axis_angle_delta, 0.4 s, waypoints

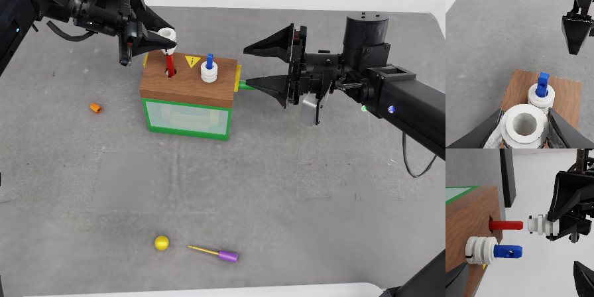R 403 -88 222, 19 97 -17, 9 15 98, 70. L 451 52 244, 9 -87 -49, -99 -10 0, 29. Camera 1 4 704, 46 -7 -89, -4 -100 5

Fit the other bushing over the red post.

right position: 0.0 0.0 0.0; rotation: 0.46 -0.75 0.48 0.4; gripper: 7.0
left position: 0.1 0.1 -0.8; rotation: -0.33 -0.24 -0.91 0.4; gripper: 0.0
